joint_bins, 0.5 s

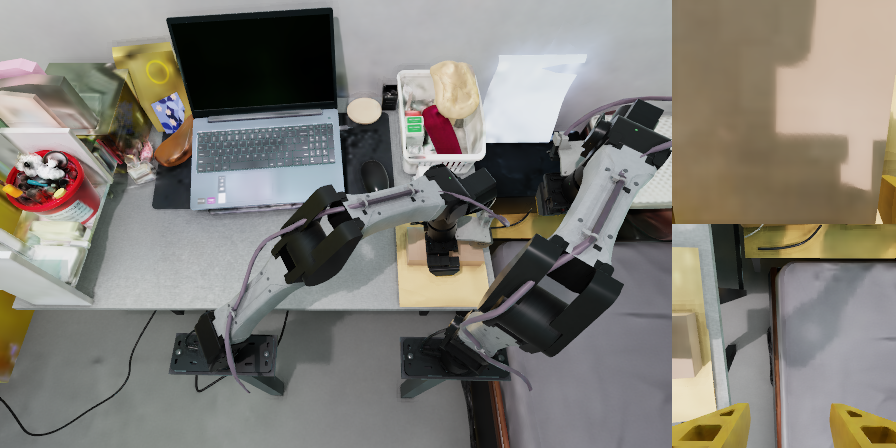R joints -36 84 80 -73 0 -37, 241 -407 200, 20 -14 -97, -1 -99 14, 39. L joints -61 139 118 -59 6 29, 234 -223 30, 0 -19 -98, -100 0 0, 93. Camera -139 -17 857, 46 3 -89, 2 -100 -2

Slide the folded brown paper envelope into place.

128 128 128 128 128 128 108 130 121 153 97 128 130 255
